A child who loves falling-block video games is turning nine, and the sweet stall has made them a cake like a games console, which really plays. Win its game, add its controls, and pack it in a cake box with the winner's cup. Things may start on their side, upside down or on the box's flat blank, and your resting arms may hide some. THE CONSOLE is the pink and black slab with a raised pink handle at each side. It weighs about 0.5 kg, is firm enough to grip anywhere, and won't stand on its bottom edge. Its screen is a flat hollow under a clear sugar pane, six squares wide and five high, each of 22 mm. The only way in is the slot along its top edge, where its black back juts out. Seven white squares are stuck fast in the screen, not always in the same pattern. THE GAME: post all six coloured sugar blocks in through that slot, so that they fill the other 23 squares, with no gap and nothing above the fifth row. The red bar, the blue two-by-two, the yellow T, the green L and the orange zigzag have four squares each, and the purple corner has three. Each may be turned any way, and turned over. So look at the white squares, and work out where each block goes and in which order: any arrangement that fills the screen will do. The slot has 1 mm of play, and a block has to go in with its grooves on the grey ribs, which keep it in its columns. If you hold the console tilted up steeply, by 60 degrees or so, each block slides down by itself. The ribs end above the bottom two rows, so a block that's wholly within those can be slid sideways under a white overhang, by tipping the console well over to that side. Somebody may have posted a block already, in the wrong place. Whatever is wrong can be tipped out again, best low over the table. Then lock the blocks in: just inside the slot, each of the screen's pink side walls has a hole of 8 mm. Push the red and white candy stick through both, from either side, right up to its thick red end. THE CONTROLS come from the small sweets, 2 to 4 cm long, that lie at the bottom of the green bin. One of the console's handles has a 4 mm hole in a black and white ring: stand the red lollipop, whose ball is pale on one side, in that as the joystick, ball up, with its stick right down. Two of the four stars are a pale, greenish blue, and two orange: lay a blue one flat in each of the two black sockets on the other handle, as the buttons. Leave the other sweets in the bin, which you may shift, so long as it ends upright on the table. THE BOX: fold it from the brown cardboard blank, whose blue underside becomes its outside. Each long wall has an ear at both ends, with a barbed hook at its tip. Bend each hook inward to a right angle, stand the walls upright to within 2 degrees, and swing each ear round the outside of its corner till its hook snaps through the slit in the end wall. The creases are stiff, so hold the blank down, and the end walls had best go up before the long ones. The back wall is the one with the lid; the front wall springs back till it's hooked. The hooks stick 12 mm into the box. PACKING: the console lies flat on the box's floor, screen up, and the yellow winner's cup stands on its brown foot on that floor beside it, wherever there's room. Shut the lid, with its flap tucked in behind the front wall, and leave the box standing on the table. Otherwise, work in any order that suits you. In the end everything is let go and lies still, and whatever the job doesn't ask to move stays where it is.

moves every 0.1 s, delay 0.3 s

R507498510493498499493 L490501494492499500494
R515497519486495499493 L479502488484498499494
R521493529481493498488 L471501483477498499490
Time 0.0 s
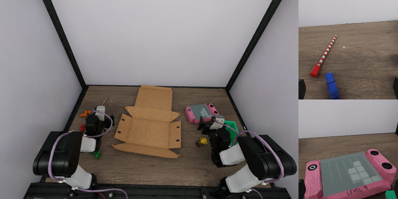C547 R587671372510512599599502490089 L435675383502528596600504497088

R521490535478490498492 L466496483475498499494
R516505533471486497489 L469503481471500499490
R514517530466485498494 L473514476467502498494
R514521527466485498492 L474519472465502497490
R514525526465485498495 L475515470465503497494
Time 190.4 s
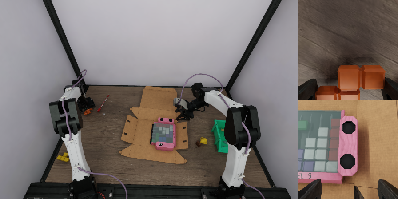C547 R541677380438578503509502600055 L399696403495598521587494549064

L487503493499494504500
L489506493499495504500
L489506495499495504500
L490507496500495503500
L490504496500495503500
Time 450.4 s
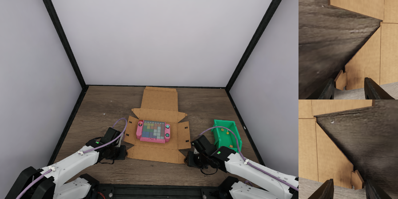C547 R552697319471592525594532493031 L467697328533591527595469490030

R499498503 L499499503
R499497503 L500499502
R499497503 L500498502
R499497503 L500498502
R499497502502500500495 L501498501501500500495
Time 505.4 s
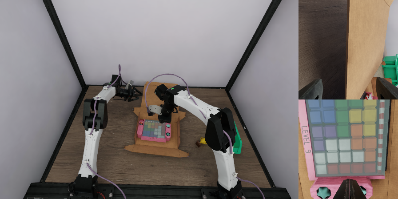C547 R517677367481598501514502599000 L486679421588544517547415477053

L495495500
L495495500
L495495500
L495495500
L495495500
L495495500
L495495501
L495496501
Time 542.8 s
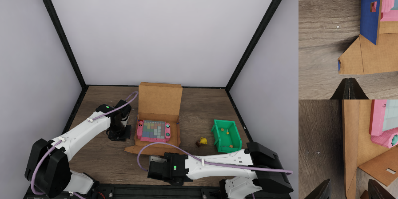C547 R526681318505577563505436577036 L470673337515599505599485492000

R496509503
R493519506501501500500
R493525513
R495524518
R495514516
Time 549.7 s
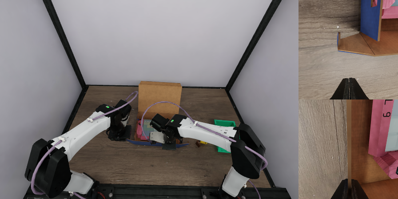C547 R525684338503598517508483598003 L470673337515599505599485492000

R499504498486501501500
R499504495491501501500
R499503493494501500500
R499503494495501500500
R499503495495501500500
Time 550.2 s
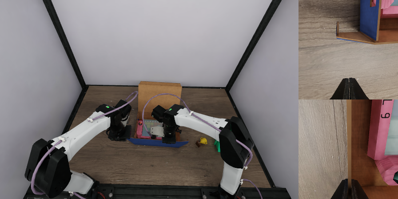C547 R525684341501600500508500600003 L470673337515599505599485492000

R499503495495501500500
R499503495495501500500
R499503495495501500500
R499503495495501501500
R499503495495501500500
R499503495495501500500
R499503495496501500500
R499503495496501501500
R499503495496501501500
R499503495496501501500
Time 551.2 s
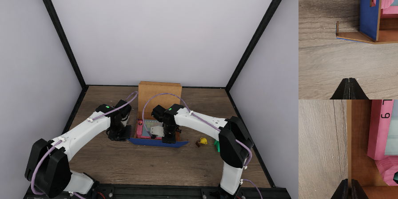C547 R525684341501600499508501600003 L470673337515599505599485492000

R499503495496501500500
R499503495496501500500
R499503495496501500500
R499503495496501500500
R499503495496501500500
R499503495496501501500
R499503495497501501500
R500502496
R500501496
R500502496
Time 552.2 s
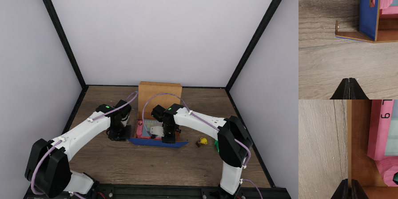C547 R525685341501600498508502600003 L470673337515599505599485492000

R500502496 L498506505500501501500
R500501496 L496513511
R500502496 L496522512500502502500
R500502496 L497529511500502502500
R500502496 L499532506501503502500
R500502496 L498534501500503502500
R500501496 L499525509501502502500
R500501496 L501516517501502503500
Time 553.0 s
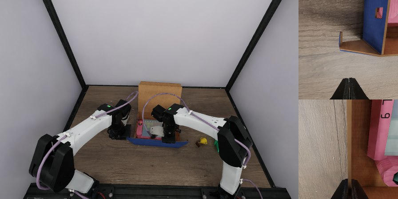C547 R525685341501600498508502600003 L469677340515599505599486493000

R500502496 L505510523501502505500
R500502496 L508504527502502507500
R500501496 L512500528504502509500
R500501496 L513499524503501510500
R500501496 L509500514502501509500
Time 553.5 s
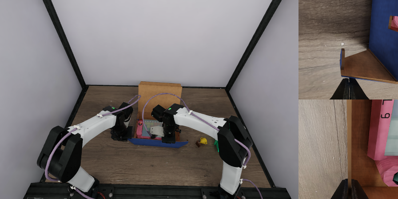C547 R525685341501600498508502600003 L470685343512599503599488493000

R500502496 L503501507501500506500
R500501496 L498490501501499504514
R500501496 L497478499500499503508
R500502496 L502467498499499504531
R500501496 L508461496497500504522
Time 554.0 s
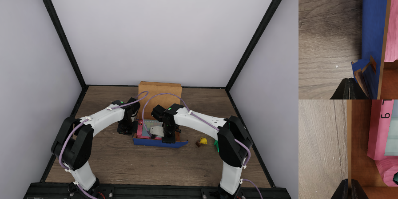C547 R525685341501600498508502600003 L474684351506600505599495491000

R500502496 L509473492494500505540
R500501496 L506489487492500507540
R500502496 L502504484490499508534
R500501496 L501508485490499508514
R500501496 L503504489493499507500
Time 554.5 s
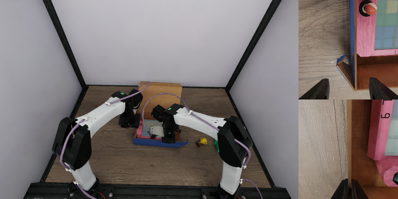C547 R525685341501600498508502600003 L479671354507599509599494490050

R500501496 L505501493495499506500
R500501496 L503501493496499506500
R500501496 L500502493496500505500
R500501496 L497502493497500505500
R500501496 L496502494498500504500
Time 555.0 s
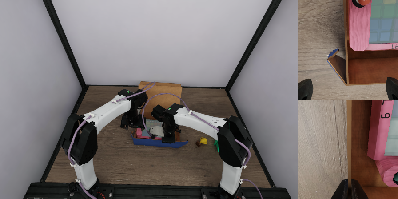C547 R525685341501600498508502600003 L481672352502600501600498491073

R500501496 L496502495498500504500
R500501496 L497502495499500504500
R500502496 L497502495499500504500
R500501496 L497502495499500504500
R500501496 L497502495498500504500
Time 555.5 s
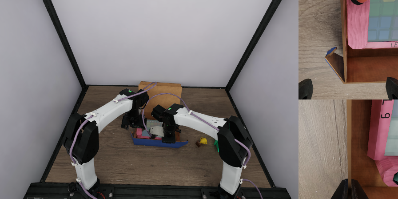C547 R525685341501600498508502600003 L482672352501600500600499491073

R500501496 L497502495498500504500
R500501496 L497502496498500503500
R500501496 L497502497
R500502496 L498502497
R500501496 L498502497
R500501497 L498502497
R500501496 L498502497
R500501496 L498502497
R500501496 L498502498
R500501497 L498501498
R500501496
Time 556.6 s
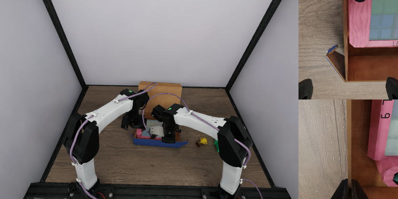C547 R525685341501600498508502600003 L481672351500600499600500491073

R500501496
R500501497
R500501497
R500501497
R500501497
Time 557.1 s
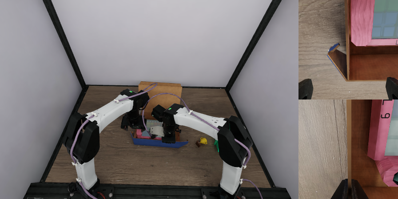C547 R525685341501600498509502600003 L481673350498600498600502491073

R500501497
R500501497 L500508499
R500501497 L500516497
R500501497 L500517497
R500501497 L499521496
R501501497 L500519499
R501501497 L501519500
R501501498 L501517500
R501501498 L501515501
R501501498 L501514501
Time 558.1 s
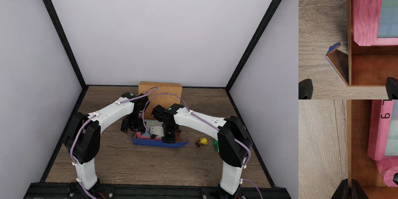C547 R525685341501600498509502600003 L480678349497600496600503491073

R501501497 L500515501
R501501498 L500515500
R501501498 L500515500
R501501498 L500512499
R501501498 L500510500
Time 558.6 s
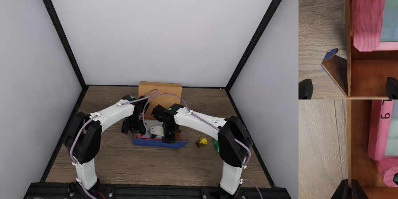C547 R525685341500600497509503600003 L480681349497600497600502491073

R501501498 L499509499
R501501498 L499509499
R501501498 L499509498
R501501498 L498509498
R501501498 L498509498
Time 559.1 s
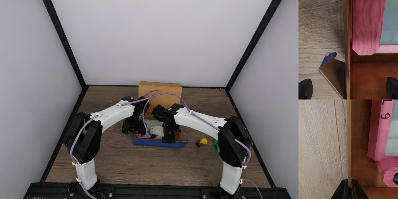C547 R525685341500600497509503600003 L481682349498600498600502491073

R501501498 L498509498
R501501498 L498509498
R501501498 L498509498
R502501498 L499507498
R502501498 L500504500
R501501498 L501502501
R501501498
R501501498
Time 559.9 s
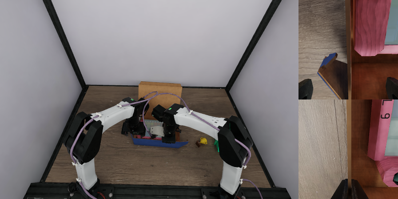C547 R525685341500600497509503600003 L480684349497600497600502491074

R502501499
R502501499
R502501499 L500501499500499500460
R501501498 L500500499500499500460
R501501498 L500500499500499500460
R501501498 L501499499500500499478
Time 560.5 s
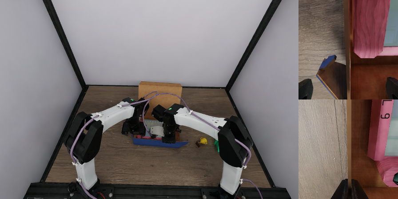C547 R525685341500600497509503600003 L480684349498600498600502491067

R502501499 L502499499499500499483
R502501499 L504499498499500498494
R502501499 L504499497499500497500
R501501499 L504499497
R501501499 L504499497
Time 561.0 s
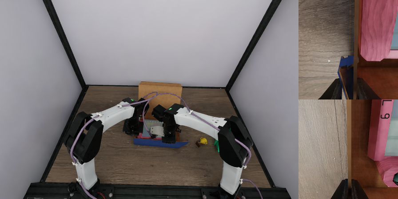C547 R525685341500600497509503600003 L479684350495600499600505492014

R501501499 L504499497499500498487
R502501499 L504499497499500498487
R502501499 L502499497499500499494
R502501499 L501499497
R502501499 L500499498
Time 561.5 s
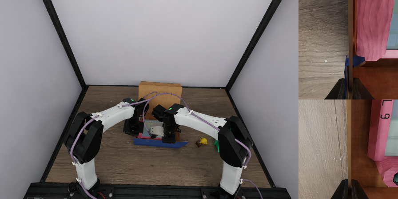C547 R525685341500600497509503600003 L480685350497600499600503492006

R501501499 L500499498
R501501499 L500499498
R502501499 L500499498
R502501499 L500499498
R502501499 L500499498
R502501499
R502501499
R502501499
R502501499
R502501499 L501499499500499499540
R502501499 L501499500500499499539
R502501499 L501499500500500499531
R502501499
R502501499
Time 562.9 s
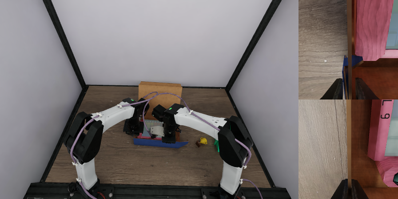C547 R525685341500600497509503600003 L480685349497600499600503492027

R502501499
R502501499
R502501499499500499522 L499485501
R502501499499500499522 L499472501
R502486502501499498516 L486463509501508499500
R502470512507499497500 L474456519503514498500
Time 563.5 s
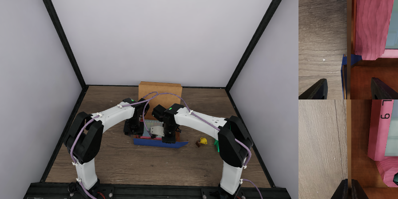C547 R524685341499600496509504599005 L481685349497600498600503494043

R505462512507504497500 L461465524504519499496
R509458513508508497500 L453474525504522499500
R512463514509510497500 L461482520504523500500
R515469514510514498500 L464485521504525499500
R515474518512517499500 L465485524505526499500
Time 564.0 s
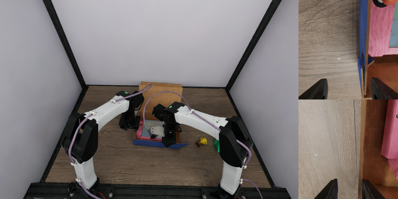C547 R524681336497599487511513598023 L474676354499600499599501486041

R514480522514517499500 L468485524505524499500
R516485522513519498495 L465486526506525499494
R518490520512520498495 L465488526505526498494
R517492521512519498495 L468491523504524499500
R519490521513521498500 L468492524503523499500
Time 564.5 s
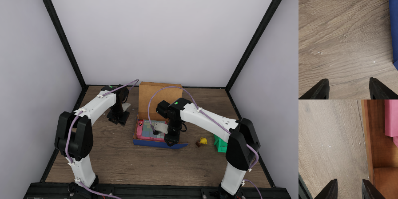C547 R527674333494599485528516595023 L459674362500600501594501465039

R518488523514524499500 L470494523503524499500
R519488523514527499495 L480495518502519499500
R519489524514529499495 L488496511501514499500
R519489524514529499495 L497496505501509499500
R519490524514529499500 L501496504500506499500
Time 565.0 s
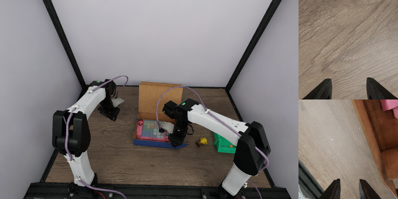C547 R533672331492598483551519584017 L447672370502600505583501445034

R520490524514530499500 L501496504501504499500
R520490524514530498500 L501496504501503499500
R521490524514530498500 L501496504501503499500
R521490524514530498500 L501496504501503499500
R522491524514531498495 L501496504
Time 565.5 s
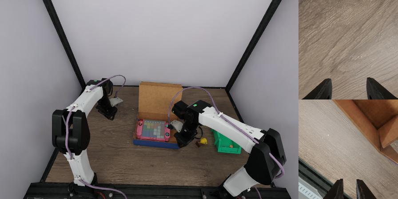C547 R540670329486598486577520561012 L445672371502600505579501439034

R522491525514531497495 L501496504
R522491525513531497500 L501496504
R522491525513531497500 L501496504
R523493525513531496495 L500496504
R524496524513531496495 L500498503
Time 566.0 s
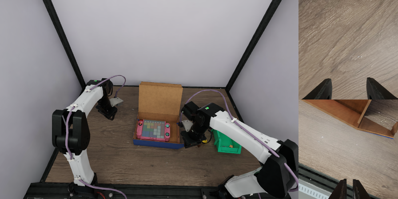C547 R546669327482598491593520530006 L445672371502600505578501438034

R519501526513523495500
R514505528514515495500
R509506530514509494500
R508506530515505494506
R508505531515504494500
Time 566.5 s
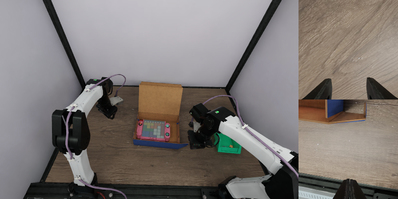C547 R552669325479598495598521498000 L445671372503600507577502436034

R508505530515503494500
R508505530515503494500
R508502530515502494500
R508499531515502494500
R508496531515502494500
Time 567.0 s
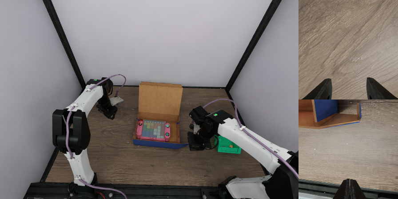C547 R552673325479598495598521492000 L445671372503600506577501436034

R508496530515502494500
R508496529515501494500
R509496529515501494500
R509496528515501493500
R509496528514501493500
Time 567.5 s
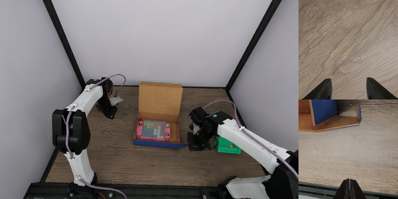C547 R552674325479598496597521492000 L445671372503600506577501436034

R509495528514501493500
R509495528515501493500
R509495528515501493500
R509495528515501493500
R509495528514501493500
R509495528514501493500
R509495527514501493500
R510495526513501493500
R510495526513501493500
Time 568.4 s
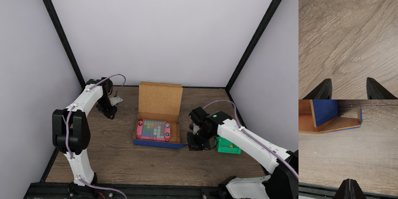C547 R551674326478598497597522492000 L445671372503600506577501436034

R510495525513501493500
R510496525513501493500
R510496525513501493500
R510496525513501493500
R511496524513501493500
R511496524512501492500
R511496522511501493500
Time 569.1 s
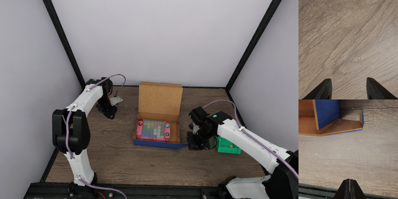C547 R551674326478597498597522492000 L445671372503600506577501436034

R511496520510501493500
R510496519510501493500
R510496519510501493500
R509496519510501493500
R506508518510501492500 L513498493500506500500
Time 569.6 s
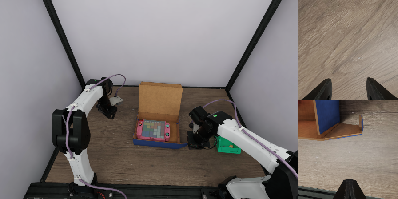C547 R551674328478597500597522492000 L445671372503600506577501436034

R502520518510501491500 L526497486499513501500
R502530518509501491500 L537496478499520502500
R504534517508501491500 L545494472499524502500
R506527520509501492500 L534494473500520502500
R506515528510501492500 L529493472500519503500
R506506536510501492500 L529494471500520503500
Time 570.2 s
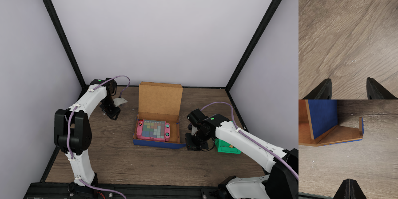C547 R551680327479598500598521492000 L452671370504600505570501428034

R506502536510501492500 L524497474499517503500
R503498539510501490500 L528497472499519504500
R501493543511500489500 L529496471499520504500
R502493540511500488500 L522497474500517504500
R501495537509500487500 L526495472500519504500
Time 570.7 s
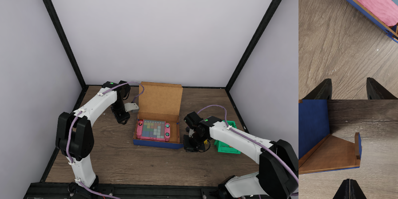C547 R550686330482598499598518490000 L466669362504600504550501413034

R501496534509500486500 L527494472500520504500
R500495534509500487500 L522495475500517504500
R502495530510500489500 L525494475501519504500
R504495525510500491500 L528492476501520504500
R505495523510500492500 L523492480502517503500
